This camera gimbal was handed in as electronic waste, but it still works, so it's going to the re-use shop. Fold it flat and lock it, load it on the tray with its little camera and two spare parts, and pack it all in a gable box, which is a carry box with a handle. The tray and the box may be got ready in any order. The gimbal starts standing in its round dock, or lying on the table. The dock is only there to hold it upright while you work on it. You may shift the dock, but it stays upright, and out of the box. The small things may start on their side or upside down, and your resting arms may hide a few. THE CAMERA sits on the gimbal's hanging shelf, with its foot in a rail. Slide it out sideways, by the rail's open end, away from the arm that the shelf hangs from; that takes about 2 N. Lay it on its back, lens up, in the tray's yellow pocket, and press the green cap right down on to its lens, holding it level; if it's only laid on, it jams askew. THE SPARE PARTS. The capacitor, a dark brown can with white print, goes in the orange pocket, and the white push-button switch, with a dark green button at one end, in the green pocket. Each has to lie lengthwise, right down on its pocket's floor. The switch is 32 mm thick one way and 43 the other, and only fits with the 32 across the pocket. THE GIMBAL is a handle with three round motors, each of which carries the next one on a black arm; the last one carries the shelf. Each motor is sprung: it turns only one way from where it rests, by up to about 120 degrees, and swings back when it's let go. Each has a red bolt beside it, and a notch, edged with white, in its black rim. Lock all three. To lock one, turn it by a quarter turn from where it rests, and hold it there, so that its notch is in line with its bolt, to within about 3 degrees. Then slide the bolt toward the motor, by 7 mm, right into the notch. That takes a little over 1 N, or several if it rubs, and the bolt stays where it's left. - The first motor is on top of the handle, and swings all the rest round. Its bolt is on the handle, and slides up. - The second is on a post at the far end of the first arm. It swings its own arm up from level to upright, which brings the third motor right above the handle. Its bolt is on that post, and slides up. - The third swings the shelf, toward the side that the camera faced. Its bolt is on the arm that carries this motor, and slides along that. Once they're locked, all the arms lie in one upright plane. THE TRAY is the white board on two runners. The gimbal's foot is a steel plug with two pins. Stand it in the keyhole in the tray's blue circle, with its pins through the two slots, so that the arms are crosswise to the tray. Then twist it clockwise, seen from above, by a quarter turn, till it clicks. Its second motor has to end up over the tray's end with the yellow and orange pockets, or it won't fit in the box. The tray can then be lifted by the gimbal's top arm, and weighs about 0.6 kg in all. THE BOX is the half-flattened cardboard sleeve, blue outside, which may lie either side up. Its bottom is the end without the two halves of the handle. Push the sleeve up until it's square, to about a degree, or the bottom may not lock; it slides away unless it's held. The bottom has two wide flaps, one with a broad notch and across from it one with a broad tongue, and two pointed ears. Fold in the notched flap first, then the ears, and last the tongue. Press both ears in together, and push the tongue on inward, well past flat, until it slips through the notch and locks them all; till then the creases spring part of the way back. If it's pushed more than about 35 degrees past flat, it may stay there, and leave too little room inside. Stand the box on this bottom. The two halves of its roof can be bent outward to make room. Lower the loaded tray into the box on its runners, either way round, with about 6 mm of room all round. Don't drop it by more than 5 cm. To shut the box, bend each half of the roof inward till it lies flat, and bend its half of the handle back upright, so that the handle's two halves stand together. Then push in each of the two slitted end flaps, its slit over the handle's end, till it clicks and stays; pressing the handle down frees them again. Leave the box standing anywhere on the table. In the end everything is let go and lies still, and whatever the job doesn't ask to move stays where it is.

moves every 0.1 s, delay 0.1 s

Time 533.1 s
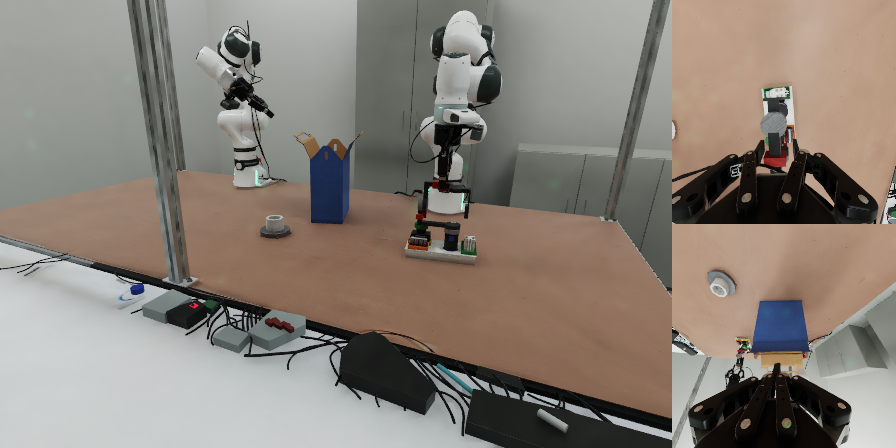C519 R439523649576564490513500599000e380453773 L582567535500600501465501406050e615456642

L501505502
L501504502
L501503502
L501502502
